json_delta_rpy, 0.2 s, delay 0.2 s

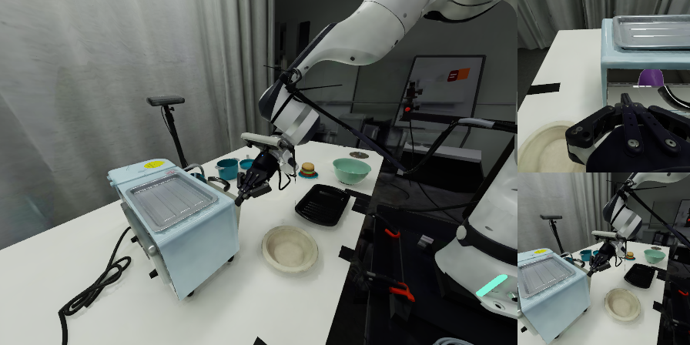R 560 205 156, 14 86 -50, 99 -17 -2, 0. Camera 294 504 451, 49 -74 -46, -85 -53 -3

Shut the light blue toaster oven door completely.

{"arm": {"position": {"x": 1.2, "y": 5.4, "z": 0.7}, "rotation": {"roll": 0.2, "pitch": -0.2, "yaw": -0.1}}}
